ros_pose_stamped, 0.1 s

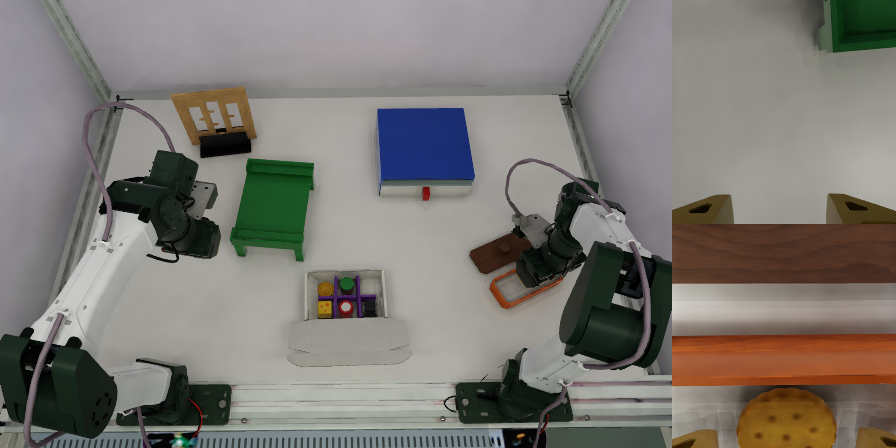R 240 -392 33, 3 -1 -100, 41 -91 2, 44. L 249 257 154, 25 -5 -97, -18 -98 0, 31. Camera -168 6 954, 50 0 -87, -1 -100 -1
right_pose: {position: {x: 0.2395, y: -0.3921, z: 0.0326}, orientation: {x: 0.977, y: 0.211, z: 0.016, w: 0.006}}
right_gripper: {position: 0.0440}
left_pose: {position: {x: 0.2494, y: 0.2569, z: 0.1537}, orientation: {x: 0.988, y: -0.088, z: 0.129, w: 0.011}}
left_gripper: {position: 0.0305}

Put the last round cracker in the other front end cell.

right_pose: {position: {x: 0.2387, y: -0.3923, z: 0.0249}, orientation: {x: 0.977, y: 0.211, z: 0.006, w: 0.000}}
right_gripper: {position: 0.0443}
left_pose: {position: {x: 0.2494, y: 0.2569, z: 0.1539}, orientation: {x: 0.988, y: -0.088, z: 0.130, w: 0.011}}
left_gripper: {position: 0.0306}
